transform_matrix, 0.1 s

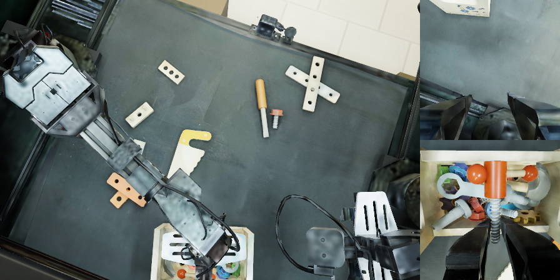R 254 38 109, 23 4 -97, 32 -95 4, 9. L 132 266 208, 3 -8 -100, -93 -38 1, 47. Camera 153 18 779, -17 -7 -98, -35 94 0
right matrix: 0.918 0.324 0.231 0.254 0.323 -0.946 0.043 0.038 0.232 0.035 -0.972 0.109; gripper: 0.009
left matrix: 0.377 -0.926 0.025 0.132 -0.922 -0.378 -0.082 0.266 0.085 0.007 -0.996 0.208; gripper: 0.047

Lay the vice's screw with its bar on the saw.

right matrix: 0.934 0.256 0.251 0.224 0.256 -0.966 0.035 0.046 0.252 0.031 -0.967 0.147; gripper: 0.000
left matrix: 0.377 -0.926 0.024 0.132 -0.922 -0.378 -0.081 0.266 0.084 0.008 -0.996 0.208; gripper: 0.048
